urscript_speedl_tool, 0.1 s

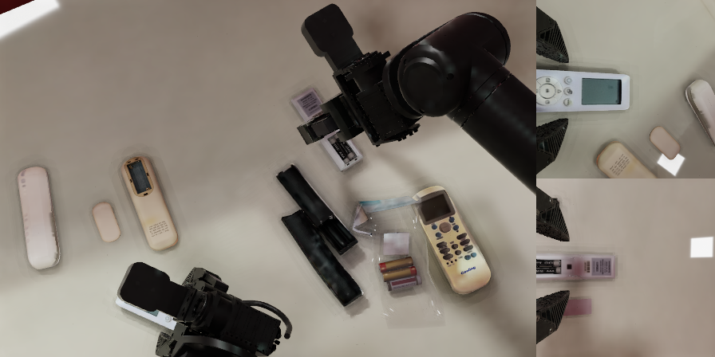R 90 1105 401, -17 95 26, 84 0 54, 58. L -130 1160 129, -39 91 16, 39 0 92, 65. Camera 1181, 0 96 27, 100 0 0

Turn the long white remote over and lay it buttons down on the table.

speedl(in_tool([-0.002, -0.003, -0.026, 0.00, 0.00, 0.00]), a=5) # right
rq_move(96) # right
speedl(in_tool([-0.004, 0.000, 0.014, 0.00, 0.00, 0.00]), a=5) # left
rq_move(81) # left
